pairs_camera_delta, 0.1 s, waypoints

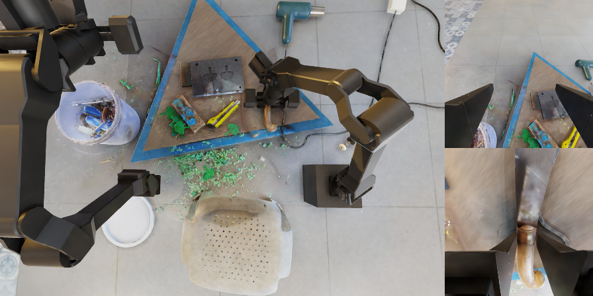R 170 -158 743, 6 13 99, 100 2 -7, 21. L -249 -263 428, 5 -71 70, 100 1 -5, 86. Camera 796, -5 -10 -99

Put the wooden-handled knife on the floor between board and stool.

R: position x=-2 y=-3 z=-30 rotation rx=-0.2 ry=-0.2 rz=-0.1 grip=-21 | L: position x=+0 y=+0 z=+0
